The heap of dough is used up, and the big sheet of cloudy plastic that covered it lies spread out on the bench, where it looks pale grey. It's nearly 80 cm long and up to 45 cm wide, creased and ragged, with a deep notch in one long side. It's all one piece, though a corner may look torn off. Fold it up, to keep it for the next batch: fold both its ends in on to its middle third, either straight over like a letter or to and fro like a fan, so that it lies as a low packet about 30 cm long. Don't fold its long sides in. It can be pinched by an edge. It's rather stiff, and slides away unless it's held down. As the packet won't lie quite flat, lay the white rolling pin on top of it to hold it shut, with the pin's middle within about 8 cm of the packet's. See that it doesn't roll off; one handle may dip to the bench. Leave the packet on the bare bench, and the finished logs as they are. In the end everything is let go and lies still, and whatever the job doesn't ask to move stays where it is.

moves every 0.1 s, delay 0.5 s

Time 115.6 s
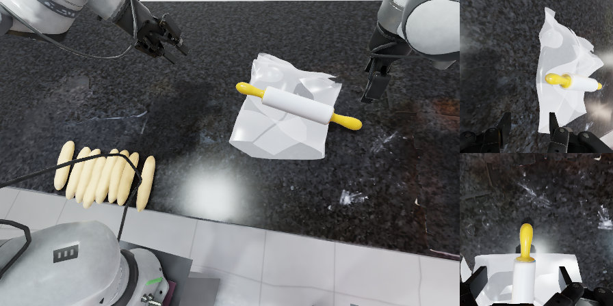C564 R563632353498600500469499405088e615533249 L452625386556582491581443488050e415514285

R466514520503502506500e489509521
R465514521503502506500
R462515523503503507500
R460522523503503507500
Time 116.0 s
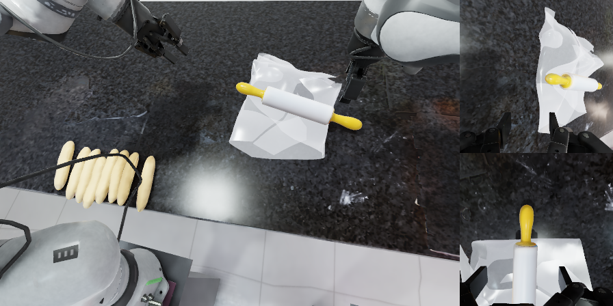C564 R554637357494600501467499406088e613536255 L452625386556582491581443488050e415514285

R461528522503502507500
R472523518503502506500e486512521
R479527515502501505500e488511518
R486528514502501504500
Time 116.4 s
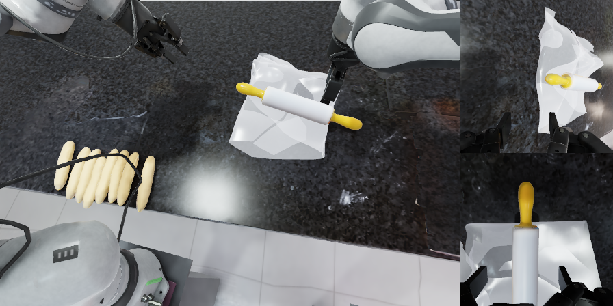C564 R544642361491600502466499406088e610539262 L452625386556582491581443488050e415514285

R490520512502501503500
R491519511502501503500
R492519511503501503500
R493514511503501503500
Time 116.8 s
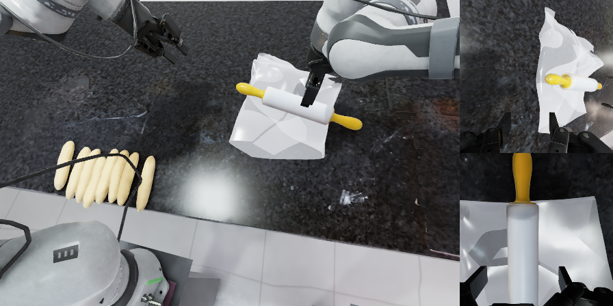C564 R534650365488599503464499407088e605543269 L452625386556582491581443488050e415514285

R493514510503501503500
R493512511503501503500
R494511511503501503500
R494507510503501503500
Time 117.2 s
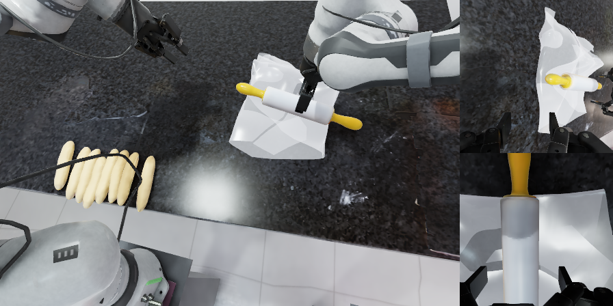C564 R532658366488599503464498407088e603545273 L452625386556582491581443488050e415514285

R495506510503501503500e496502504
R495506510503501503500e496502503
R495506510503501503500
R495506509503501503500
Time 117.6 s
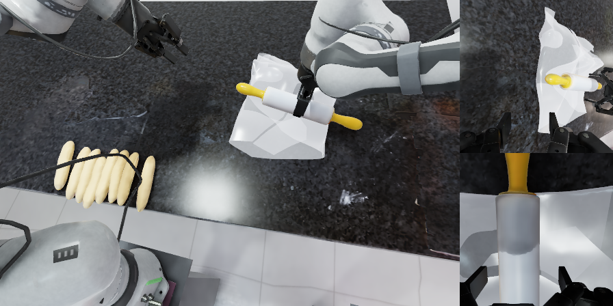C564 R531663366488599503464498407088e602548275 L452625386556582491581443488050e415514285

R495506509503501503500
R495503509503501503500
R496501509503501503500
R496498510503501503500
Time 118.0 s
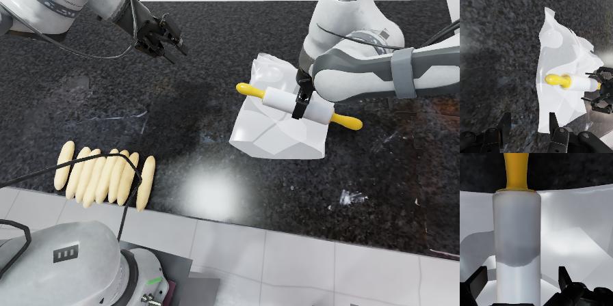C564 R531666366488599503464498407088e601549277 L452625386556582491581443488050e415514285

R496497510503501503500
R497498508502501503500
R498499505
R499500502
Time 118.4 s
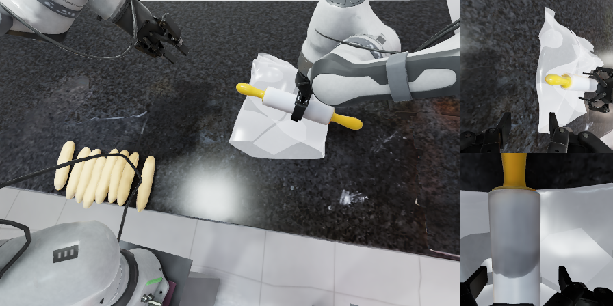C564 R530668366488599503464498407088e601550277 L452625386556582491581443488050e415514285

hold
hold
hold
hold
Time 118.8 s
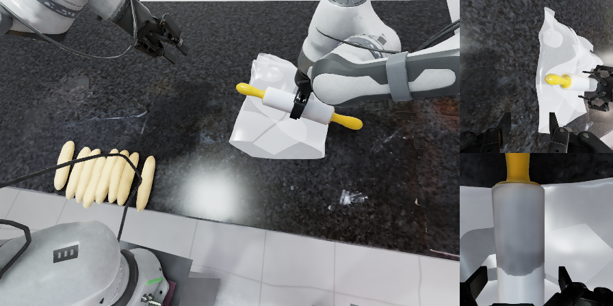C564 R529668368486599505463499407088e601550278 L452625386556582491581443488050e415514285

hold
hold
hold
hold
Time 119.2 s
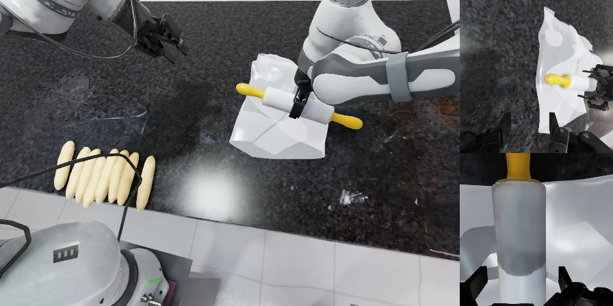C564 R529668369485599505463499407088e601551278 L452625386556582491581443488050e415514285

hold
hold
hold
hold
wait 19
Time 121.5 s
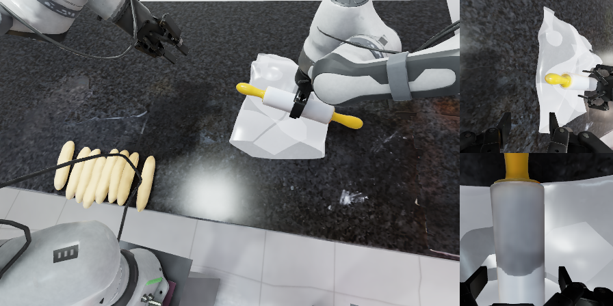C564 R529668369485599505463499407088e601551278 L452625386556582491581443488050e415514285

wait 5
R500502502
R500505503
R500506503
R500506503
R501505503
R501505504
R501505504
R501504504
R501504504
R500502505
R500502504
R499501504
R499500503
hold
hold
